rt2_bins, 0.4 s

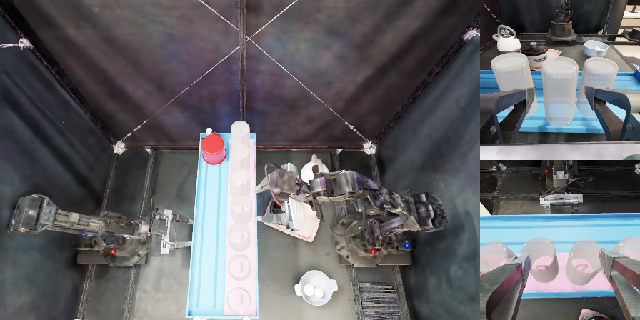R -2 -42 531, -2 81 -58, 100 3 1, 63. L 4 182 154, 1 -97 -24, -100 -1 1, 62. Camera -208 -7 1213, 43 2 -90, 1 -100 -1

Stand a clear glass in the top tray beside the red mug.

0 128 128 128 128 128 128 0 129 97 125 127 127 128 2
